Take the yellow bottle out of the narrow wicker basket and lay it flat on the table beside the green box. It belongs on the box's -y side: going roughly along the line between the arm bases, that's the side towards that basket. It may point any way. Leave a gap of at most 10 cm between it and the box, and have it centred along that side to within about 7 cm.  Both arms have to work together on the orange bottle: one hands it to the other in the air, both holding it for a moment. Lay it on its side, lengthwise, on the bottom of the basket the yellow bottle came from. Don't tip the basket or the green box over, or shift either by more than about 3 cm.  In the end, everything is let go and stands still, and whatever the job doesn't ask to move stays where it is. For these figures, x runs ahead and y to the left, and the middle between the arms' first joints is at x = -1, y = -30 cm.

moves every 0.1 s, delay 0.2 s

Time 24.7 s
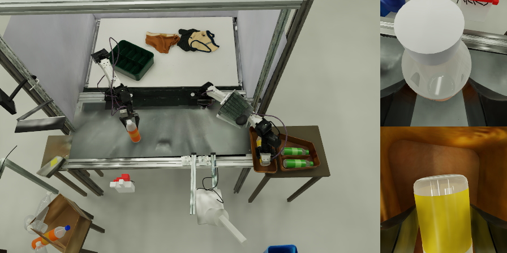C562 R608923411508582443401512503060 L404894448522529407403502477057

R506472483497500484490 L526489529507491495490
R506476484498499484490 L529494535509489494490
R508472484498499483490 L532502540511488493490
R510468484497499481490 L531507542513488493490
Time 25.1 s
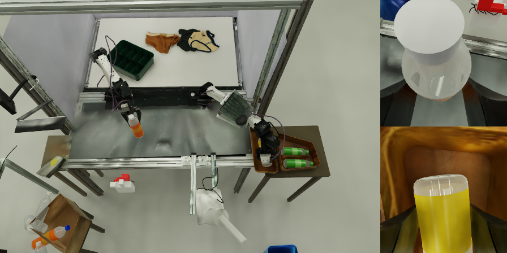C562 R610921409517581444403523503060 L411886454531528409405506469057

R508469485496499484490 L523509533511491495490
R509470485496499483490 L522510534511491495490
R509468485496499482490 L522510536512491494490
R509463486495499484490 L519509531510493495490
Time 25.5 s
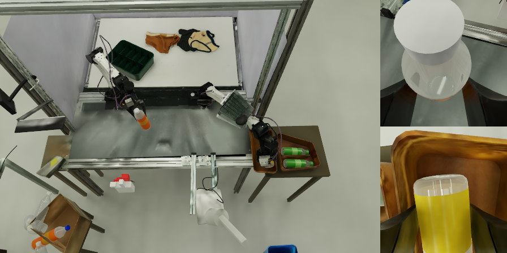C562 R612919406527579445406534503060 L419885465544532416410514459058

R511454483494499481490 L520509534511492494490
R512449483494499479490 L521510536511491494490
R512450484494499480490 L518509531510493495490
R516449482493500478490 L518510535511492495490
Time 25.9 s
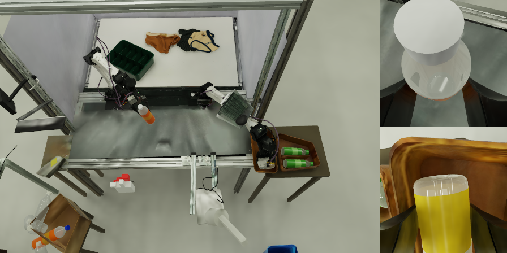C562 R614918405536577447410544504060 L424886474553536423415522452058

R518448481492500476490 L518512538512492495490
R515451483492500479490 L514512533511493497490
R515451478490502478490 L515512537512492496490
R514448475488504477490 L514514539513492496490
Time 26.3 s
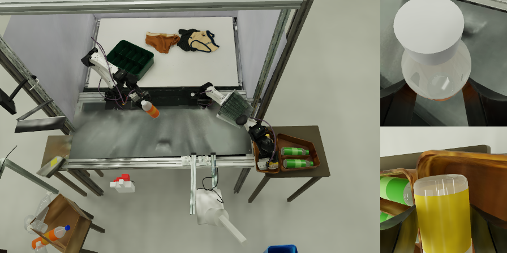C562 R619913402547570446419558504060 L430886485563538432422530445058

R511448476488503480490 L511513533511493497490
R511446474485504478490 L511514537512492497490
R512443472483505477490 L510516540513492498490
R508449475485505480490 L508518534512493499490
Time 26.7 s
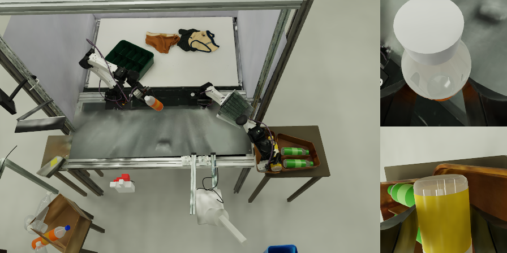C562 R623910398554562443427569505060 L434885494570539440428538442058

R507447474483506478490 L508519539513492500490
R506447475481507477490 L506521540514492500490
R503453480484506481490 L504521534512494501490
R500451481482508480490 L504521539513493501490
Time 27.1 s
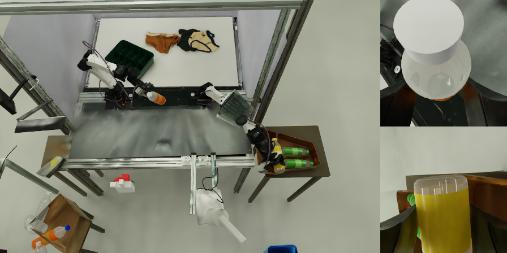C562 R626908394559549436438579504059 L437885504576540450436546439058

R497449482481509479490 L502522540515493501490
R491450487479511478490 L501523548517491501490
R485446488478513477490 L500523552518490501490
R477442494476514478490 L497523552518490502490
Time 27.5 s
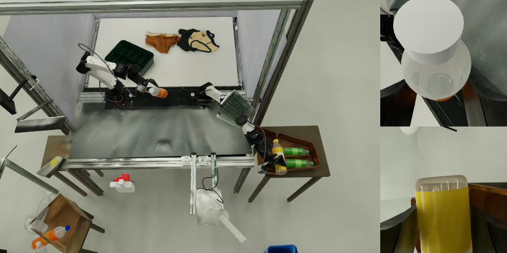C562 R627907392562536430450587501059 L440885516583541461444555438058

R471439498475515478490 L496523552518490503490
R463439506474516480490 L494521550518490504490
R457439513474517482490 L492520549518490505490
R465441510477514485490 L492521534514494506490
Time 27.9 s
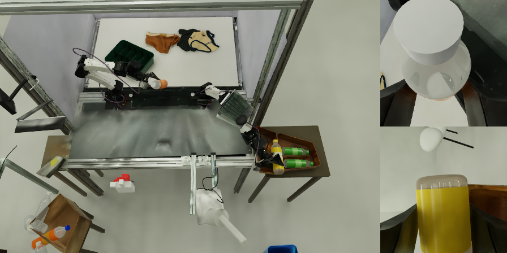C562 R622905393557519420463593496059 L440885531588542479454565440058

R463440512478513488490 L491519531513494506490
R461438515478513489490 L491518530512494506490
R459444520480513490490 L491516531512494506490
R457444523480514492490 L490515532512493506490
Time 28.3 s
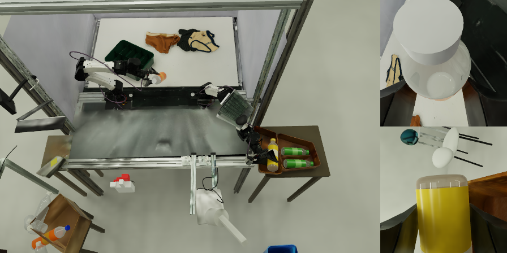C562 R613902398549507413468594490059 L439885540589544490458572444058

R455444523480514494490 L490514531511494506490
R451447526481515497490 L489512531511494505490
R460450519483512498490 L491512524509496505490
R461449520484512499490 L491511522509496505490
